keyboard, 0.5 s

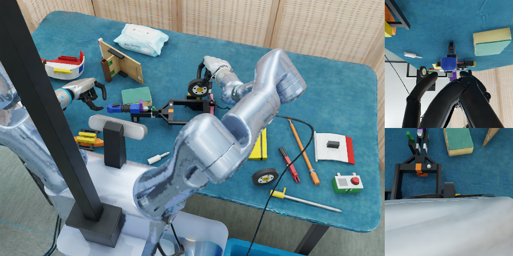R 29 936 883, -69 73 -1, -2 -1 100, 13, tips -5 100 108, -24 111 137, -25 80 84, -39 82 69, -57 80 62. L -282 962 811, 83 55 -8, 9 -1 100, 34, tips 27 92 117, 56 119 141, 46 80 85, 53 84 62, 67 80 48. Camera 1058, 1 80 59, 100 -1 0

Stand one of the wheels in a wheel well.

R> f8 j1 x13 L> d1 z7
